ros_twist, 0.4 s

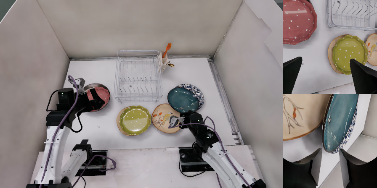R 221 -280 83, 79 15 -59, 61 -8 79, 35. L 236 242 234, 73 -31 -61, -7 -92 39, 90. Camera -163 12 968, 52 -1 -86, -3 -100 -1

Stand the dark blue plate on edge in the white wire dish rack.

right_twist: {linear: {x: 0.064, y: 0.005, z: -0.049}, angular: {x: -0.05, y: 0.12, z: -0.09}}
right_gripper: {position: 0.034}
left_twist: {linear: {x: 0.000, y: 0.000, z: 0.000}, angular: {x: 0.00, y: 0.00, z: 0.00}}
left_gripper: {position: 0.090}
